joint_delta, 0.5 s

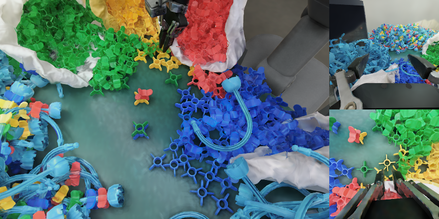R joints -136 -44 88 105 156 -12 59, 520 -200 71, 33 -6 -94, -17 -98 0, 20. L joints 122 -34 -110 -138 -89 34 1, 418 339 387, 93 -26 -26, -26 -96 2, 88. Camera 801 144 541, -28 -35 -89, -76 65 -2

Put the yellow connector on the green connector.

R453467513420484492482501
